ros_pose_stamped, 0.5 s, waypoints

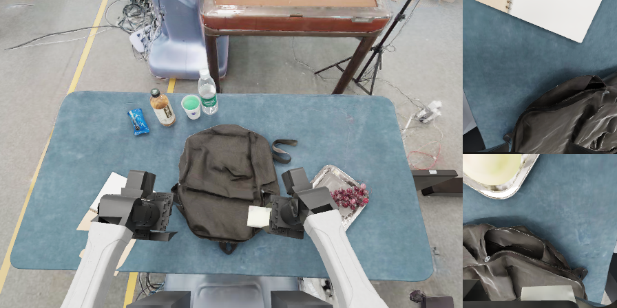R 316 -110 130, -1 19 -98, -99 14 4, 55. L 312 150 152, 10 -9 -99, 99 -7 10, 74. Camera 200 -17 885, 39 1 -92, -1 -100 -1
right_pose: {position: {x: 0.3159, y: -0.1097, z: 0.1295}, orientation: {x: -0.650, y: 0.754, z: 0.077, w: 0.058}}
right_gripper: {position: 0.0551}
left_pose: {position: {x: 0.3122, y: 0.1497, z: 0.1518}, orientation: {x: 0.733, y: 0.677, z: 0.004, w: 0.066}}
left_gripper: {position: 0.0740}

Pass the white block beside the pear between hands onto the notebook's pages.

right_pose: {position: {x: 0.3414, y: -0.0484, z: 0.1365}, orientation: {x: -0.686, y: 0.721, z: 0.076, w: 0.061}}
right_gripper: {position: 0.0405}
left_pose: {position: {x: 0.3402, y: 0.0958, z: 0.1596}, orientation: {x: 0.702, y: 0.706, z: -0.063, w: 0.068}}
left_gripper: {position: 0.0737}
